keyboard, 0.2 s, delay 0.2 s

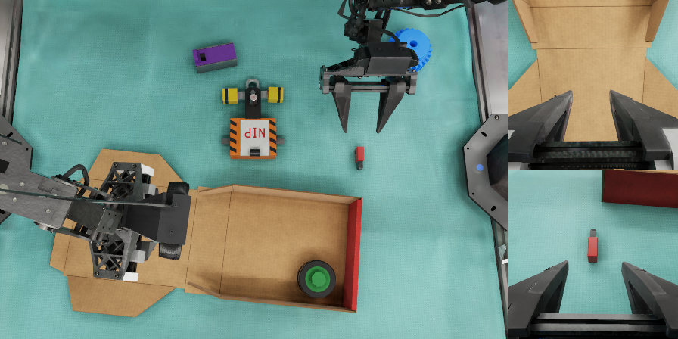R 202 734 240, 1 57 -82, -100 1 0, 51. L -134 674 60, 31 95 -4, -10 -1 -100, 36. Camera 786, 2 98 22, 100 -2 0

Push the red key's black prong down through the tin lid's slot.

-
